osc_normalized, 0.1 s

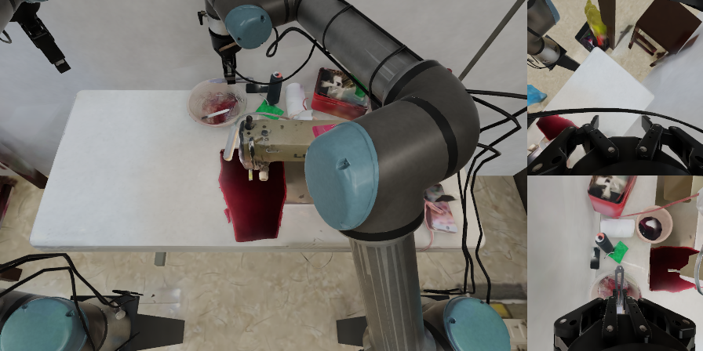R 626 82 157, 0 0 -100, -100 -7 0, 13. L 520 429 333, 0 0 -100, 77 64 0, 87. Camera 2 5 853, 43 -1 -90, 0 -100 1

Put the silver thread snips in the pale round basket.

[0.006, 0.031, -0.046, 0.000, 0.000, 0.000, 1.00, 0.000, 0.000, 0.000, 0.000, 0.000, 0.000, -1.00]
